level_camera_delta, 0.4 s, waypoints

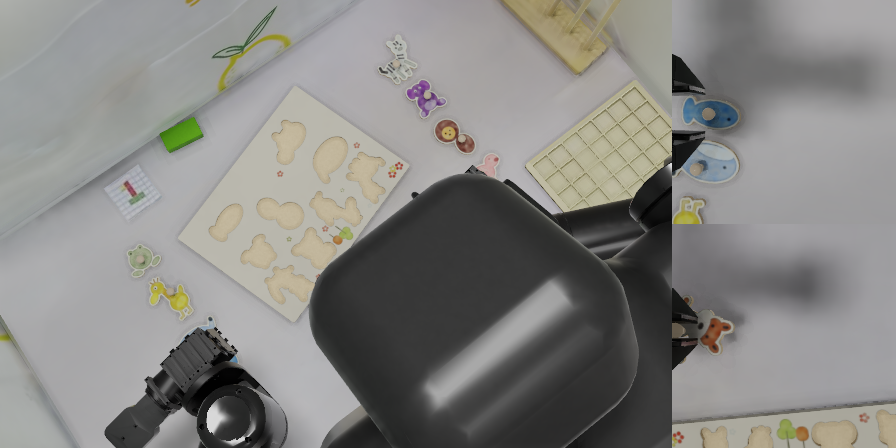R 143 1174 171, 0 100 1, -71 -1 71, 11. L -171 1180 -17, -1 100 0, -70 0 71, 27. Camera 1236, 0 99 16, 100 0 0

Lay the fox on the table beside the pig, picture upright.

R546504512499553500489 L501500499500500500501
